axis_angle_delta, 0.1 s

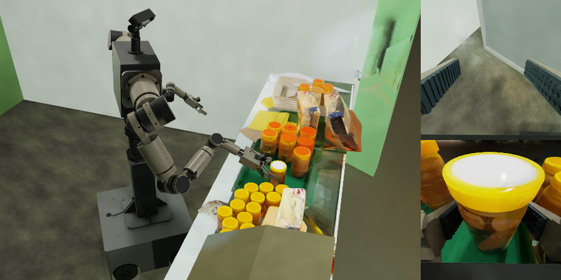R 542 -581 92, 76 -49 -42, -54 -84 0, 61. L 515 445 -160, 70 3 -71, 2 -100 -2, 76. Base. Head -41 43. Camera -179 -1859 1256, 25 79 -56, 95 -30 0

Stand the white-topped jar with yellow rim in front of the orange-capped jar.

right position: 0.4 0.6 1.1; rotation: -0.11 0.23 -0.97 0.1; gripper: 1.9
left position: 0.0 0.0 0.0
base: 0.0 0.0 0.0
head: 0.0 -0.1
